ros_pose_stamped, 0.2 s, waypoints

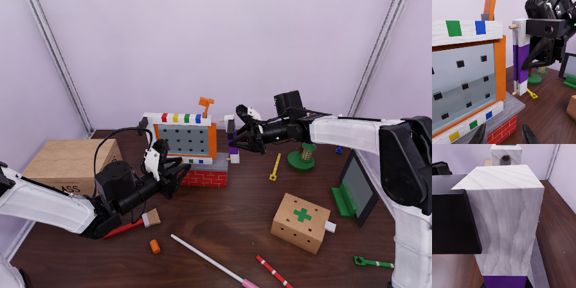R 416 -57 201, 10 93 -34, 99 -9 6, 22. L 323 86 193, 72 -69 -2, -69 -72 0, 34. Camera -158 -20 663, 77 2 -64, 2 -100 -1
right_pose: {position: {x: 0.4157, y: -0.0575, z: 0.2008}, orientation: {x: -0.593, y: -0.566, z: -0.439, w: 0.369}}
right_gripper: {position: 0.0219}
left_pose: {position: {x: 0.3230, y: 0.0856, z: 0.1927}, orientation: {x: 0.663, y: -0.268, z: 0.649, w: 0.260}}
left_gripper: {position: 0.0337}

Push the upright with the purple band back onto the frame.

right_pose: {position: {x: 0.4144, y: -0.0552, z: 0.2050}, orientation: {x: -0.576, y: -0.529, z: -0.451, w: 0.431}}
right_gripper: {position: 0.0000}
left_pose: {position: {x: 0.3230, y: 0.0856, z: 0.1928}, orientation: {x: 0.663, y: -0.268, z: 0.649, w: 0.260}}
left_gripper: {position: 0.0335}
